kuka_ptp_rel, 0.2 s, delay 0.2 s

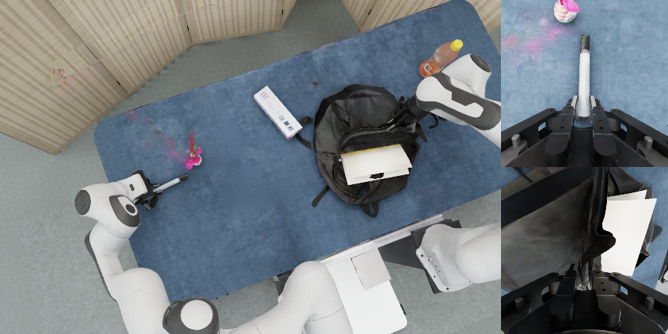R joints 6 2 -9 -142 36 128 34, 428 -187 138, -13 46 -88, -93 26 28, 12. L joints -89 -65 123 -94 35 117 62, 485 627 26, 7 -43 -90, -99 -15 0, 15. Camera 248 360 1383, 15 -5 -99, -31 -95 0

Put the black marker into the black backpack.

R: GRIP(0.0)
L: PTP_REL {A1 1.96, A2 1.86, A3 -1.73, A4 -1.80, A5 -0.45, A6 -1.11, A7 -0.33}
L: GRIP(0.0)
